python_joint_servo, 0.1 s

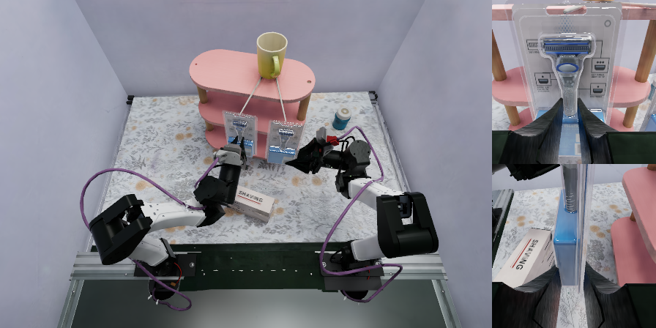R joints 7 82 31 62 -74 12, 283 -105 209, 16 99 5, 99 -16 -1, 20. L joints -57 82 34 72 -42 17, 311 52 280, 93 -20 32, -21 -98 0, 15. Camera -172 16 949, 51 2 -86, 0 -100 -2
right.servo_j([0.117, 1.440, 0.549, 1.086, -1.286, 0.205])
right.gripper.move(0.020)
left.servo_j([-0.995, 1.430, 0.601, 1.260, -0.726, 0.301])
left.gripper.move(0.015)

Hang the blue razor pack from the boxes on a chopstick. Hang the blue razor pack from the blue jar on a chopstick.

right.gripper.move(0.008)
left.servo_j([-0.986, 1.452, 0.625, 1.248, -0.717, 0.297])
left.gripper.move(0.000)
